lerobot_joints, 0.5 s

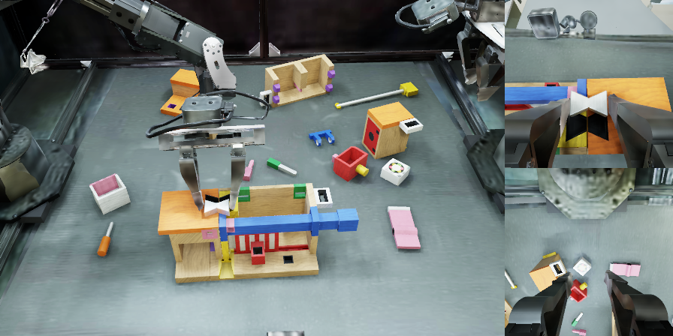R joints -1 -39 38 1 90 0, -3 -311 209, 0 0 -100, -100 0 0, 36. L joints 2 15 18 -51 66 113, -138 77 109, -71 -3 -70, -4 100 0, 35. Camera -562 8 586, 72 3 -70, 1 -100 -3
{"right_j1.pos": -0.9, "right_j2.pos": -39.4, "right_j3.pos": 37.9, "right_j4.pos": 0.8, "right_j5.pos": 89.7, "right_j6.pos": 0.2, "right_grip.pos": 58, "left_j1.pos": 1.9, "left_j2.pos": 14.8, "left_j3.pos": 18.2, "left_j4.pos": -50.6, "left_j5.pos": 66.1, "left_j6.pos": 113.4, "left_grip.pos": 58}

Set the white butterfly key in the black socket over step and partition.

{"right_j1.pos": -0.9, "right_j2.pos": -39.4, "right_j3.pos": 37.9, "right_j4.pos": 0.8, "right_j5.pos": 89.7, "right_j6.pos": 0.2, "right_grip.pos": 60, "left_j1.pos": 3.5, "left_j2.pos": 13.4, "left_j3.pos": 16.8, "left_j4.pos": -48.9, "left_j5.pos": 67.6, "left_j6.pos": 111.5, "left_grip.pos": 0}
